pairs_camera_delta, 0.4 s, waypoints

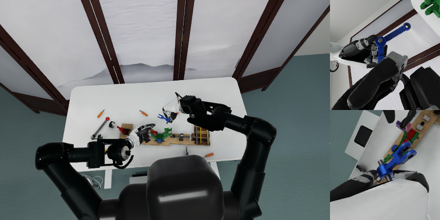R 18 49 992, -20 75 64, -55 -62 56, 26, tips -18 139 186, -14 181 189, -25 143 149, -46 148 144, -68 151 138. L -57 72 978, 71 -67 23, -32 -1 95, 22, tips 44 120 189, 45 183 194, 49 130 149, 69 135 140, 89 138 130. Camera 1143, 0 -47 -88

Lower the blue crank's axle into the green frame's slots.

R: rotation rx=+0.0 ry=+0.0 rz=+0.0 grip=-26 thumb thumb_x=+0 thumb_y=+0 thumb_z=+0 index index_x=+0 index_y=+0 index_z=+0 middle middle_x=+0 middle_y=+0 middle_z=+0 | L: position x=+13 y=-3 z=-8 rotation rx=-0.3 ry=+0.5 rz=-1.4 grip=+6 thumb thumb_x=+0 thumb_y=+0 thumb_z=+0 index index_x=+0 index_y=+0 index_z=+0
